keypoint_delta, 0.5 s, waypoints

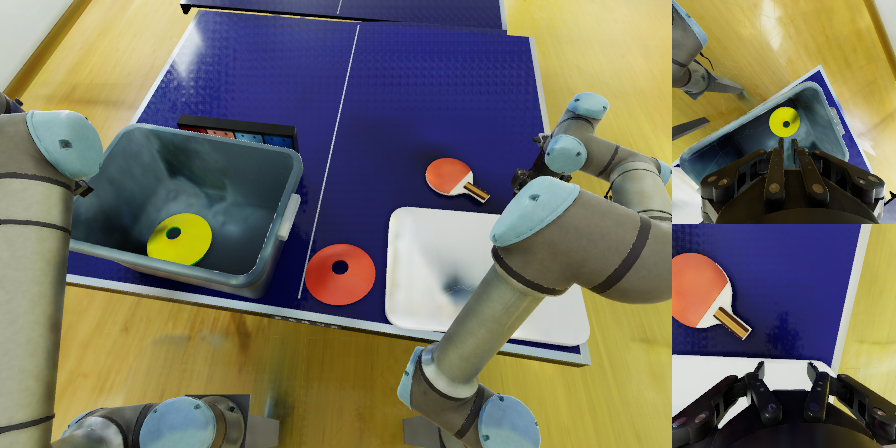R 553 879 595, 0 99 -10, 100 -1 -6, 71. L -482 551 400, -5 98 17, -72 -15 67, 15. Camera 979, -1 87 50, 100 1 0

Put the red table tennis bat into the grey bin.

R345532608584489403527489532 L500500500497500503503501497
